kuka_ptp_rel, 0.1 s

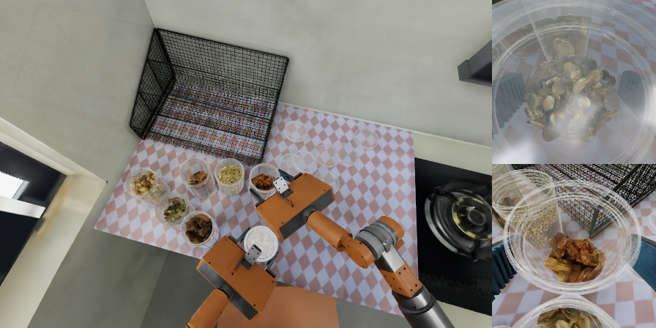R joints 131 -105 -118 -60 10 51 -4, 596 91 112, 64 44 -63, 57 -82 1, 88. L joints -83 -81 135 -117 4 56 -8, 441 118 75, 58 -50 -64, -65 -76 1, 82. Camera 406 163 704, 39 -2 -92, -2 -100 1

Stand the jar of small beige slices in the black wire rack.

R: PTP_REL {A1 0.61, A2 -0.37, A3 -0.02, A4 1.93, A5 0.05, A6 -1.32, A7 -0.01}
R: GRIP(87.6)
L: GRIP(76.6)
